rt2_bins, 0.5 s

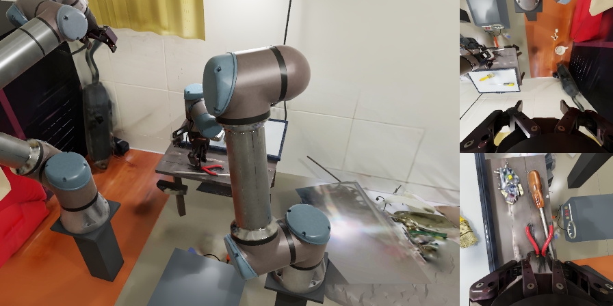R 326 66 32, -1 1 -100, -99 10 1, 40. L 371 408 422, 46 -1 -89, 0 100 -1, 87. Camera -593 -321 938, 73 21 -65, 28 -96 0

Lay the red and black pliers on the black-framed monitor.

0 129 128 125 128 128 128 176 128 128 128 128 128 128 0
